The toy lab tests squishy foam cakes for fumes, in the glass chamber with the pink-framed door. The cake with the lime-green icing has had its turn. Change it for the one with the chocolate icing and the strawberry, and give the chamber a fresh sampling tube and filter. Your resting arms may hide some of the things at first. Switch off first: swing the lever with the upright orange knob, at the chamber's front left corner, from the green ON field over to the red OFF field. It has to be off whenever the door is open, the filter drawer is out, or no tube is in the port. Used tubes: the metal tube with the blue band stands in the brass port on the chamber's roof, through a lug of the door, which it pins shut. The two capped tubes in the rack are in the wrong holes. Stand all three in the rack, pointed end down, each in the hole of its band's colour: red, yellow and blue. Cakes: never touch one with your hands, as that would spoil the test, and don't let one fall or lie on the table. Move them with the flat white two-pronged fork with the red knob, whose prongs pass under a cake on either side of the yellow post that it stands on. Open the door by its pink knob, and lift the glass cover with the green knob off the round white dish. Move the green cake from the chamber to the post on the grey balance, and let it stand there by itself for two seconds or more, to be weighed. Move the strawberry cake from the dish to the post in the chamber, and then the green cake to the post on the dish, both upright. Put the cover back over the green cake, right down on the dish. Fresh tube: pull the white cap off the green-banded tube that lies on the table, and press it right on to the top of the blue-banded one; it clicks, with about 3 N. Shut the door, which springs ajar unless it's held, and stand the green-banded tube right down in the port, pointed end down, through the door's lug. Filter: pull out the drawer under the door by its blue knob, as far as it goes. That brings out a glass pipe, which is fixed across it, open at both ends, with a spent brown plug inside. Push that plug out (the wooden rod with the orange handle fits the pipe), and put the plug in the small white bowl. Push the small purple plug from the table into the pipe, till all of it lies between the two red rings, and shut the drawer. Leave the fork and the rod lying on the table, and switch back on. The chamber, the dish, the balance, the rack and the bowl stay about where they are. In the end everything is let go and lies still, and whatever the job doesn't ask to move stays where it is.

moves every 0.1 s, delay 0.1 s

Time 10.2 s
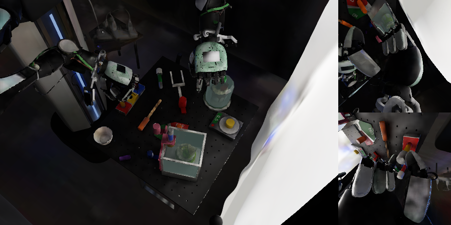C560 R455703385502597526400500509024 L521678382452587493514499401036

L492499497501503501500
L491498496
L494499497
L496499498
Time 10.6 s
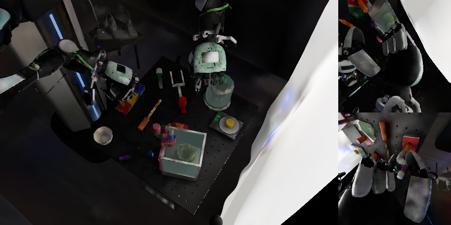C560 R455703385502597526400500509024 L520678382451587494513500401036

L498500499
hold
hold
R500488500
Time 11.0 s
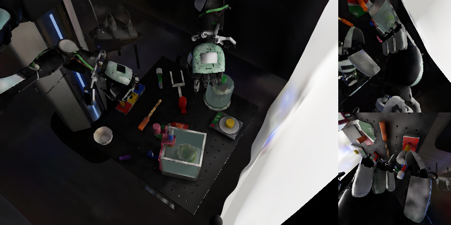C560 R455703385502597526400500509024 L519678381451587495512501401036

R500476500
R506465509
R511460517
R514476521
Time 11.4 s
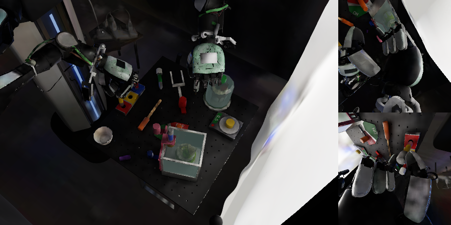C560 R455695385500597525401497511023 L519678381451587495512501401036

R513495521500498497490
R506507517
R504508512
R504506510
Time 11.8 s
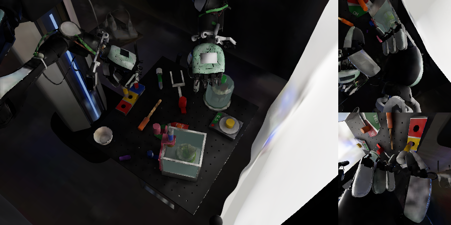C560 R459692391502597525400500509023 L519678381451587495512501401036

R504504508
R503504507
R504504507
R503505507
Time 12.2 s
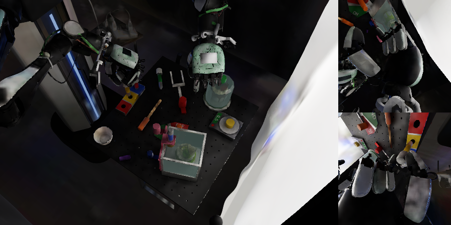C560 R460694394502597525400500509023 L519678381451587495512501401036

R502503505
R501501503
hold
hold
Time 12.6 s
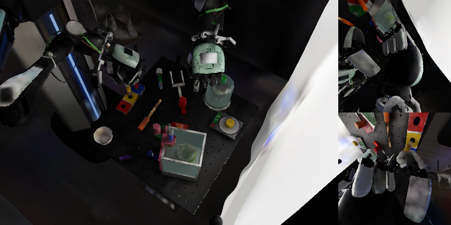C560 R461695395502597525400500509023 L519678381451587495512501401036

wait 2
R500506500
R499512500500500501490
R498510500
R499509500
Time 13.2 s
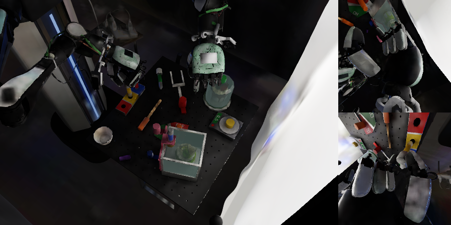C560 R461698395502597525400499509023 L519678381451587495512501401036

R501509501
R500510500
R498507501
R499506501
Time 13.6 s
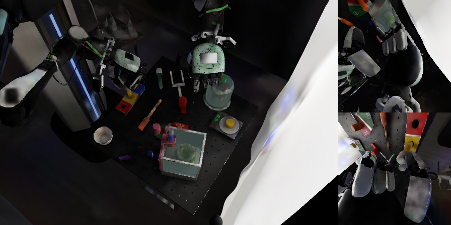C560 R461701395501597525400499509023 L519678381451587495512501401037

R500506500
R500508500
R500508500
R500505500
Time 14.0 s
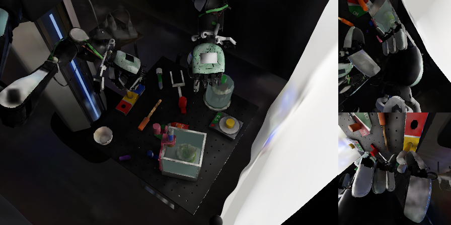C560 R461703395502597525400499509023 L519678381451587495512501401037

R500502500
hold
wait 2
R499501500501500501527
R499501500501500501527
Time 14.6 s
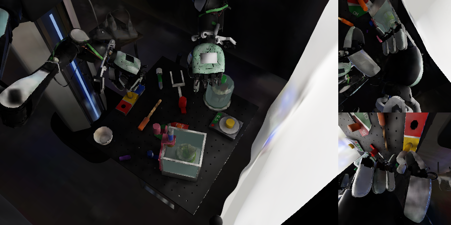C560 R461703395502597525400499509023 L519678381451587495512501401037

R500501500500500500518
R499499499500500500512
R499499500500500500508
R500499500500500500506
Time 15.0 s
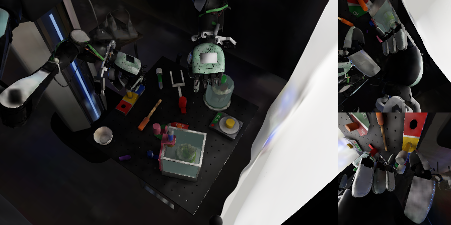C560 R461704395501597525400499508037 L519678381451587495512501401037

R500499500500500500505
R500499500500500500505
R500499500500500500505
R502482504500500500508
R505463508500500500508
R511470515501500497507
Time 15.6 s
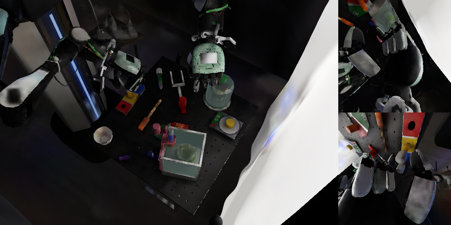C560 R461701395498597525401496510041 L519678381451587495512501401037

R513487519501499496506
R507501518501499500505
R506502515500499500505
R505502512
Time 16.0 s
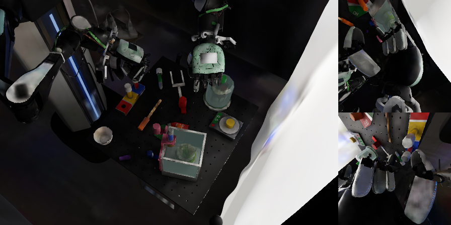C560 R465695401502597526400500509043 L519678381451587495512501401037

R504502511
R504502509
R504501508
R504501508
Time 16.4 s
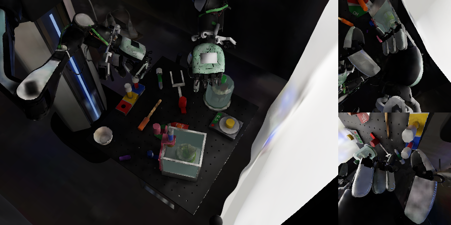C560 R466696404502597526400500509043 L519678381451587495512501401037

R503501507
R502501505
R501500502
hold
